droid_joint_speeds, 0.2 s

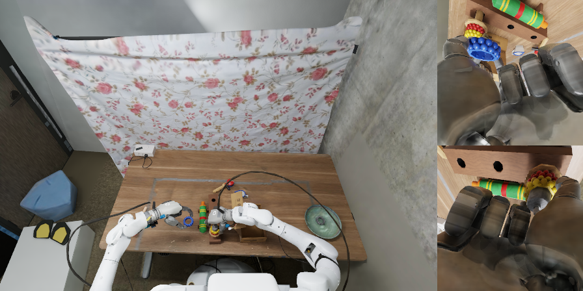R joints -20 -41 -56 -122 -41 10 52, 390 71 131, 5 -9 -99, -63 -77 4, 57, tips -65 -129 236, -61 -197 237, -29 -144 135, -8 -146 131, 11 -151 124. L joints 78 56 -18 -109 1 -35 -41, 386 214 212, -15 -45 -88, 94 -34 2, 48, tips -72 139 224, -74 199 225, -32 151 125, -12 153 123, 9 160 116. Camera -103 62 1332, 67 0 -75, 0 -100 0

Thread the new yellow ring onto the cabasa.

[0.00, -0.01, 0.00, 0.00, 0.00, 0.00, -0.01, 0.35, -0.003, 0.007, 0.000, -0.003, -0.006, 0.000, 0.000, 0.000, 0.000, 0.000, 0.000, 0.000, 0.000, 0.000, 0.000, 0.00, 0.00, 0.00, 0.00, 0.00, 0.00, 0.00, 0.99, 0.000, 0.000, 0.000, 0.000, 0.000, 0.000, 0.000, 0.000, 0.000, 0.000, 0.000, 0.000, 0.000, 0.000, 0.000]
